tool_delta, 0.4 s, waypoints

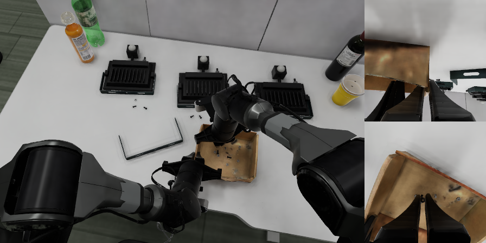R 103 659 273, 1 100 0, 96 -1 29, 6. L 36 655 225, 18 68 71, -98 8 17, 6. Camera 705, 0 89 45, 100 0 0

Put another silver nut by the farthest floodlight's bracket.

R500499489500500499495 L500500500500500500497
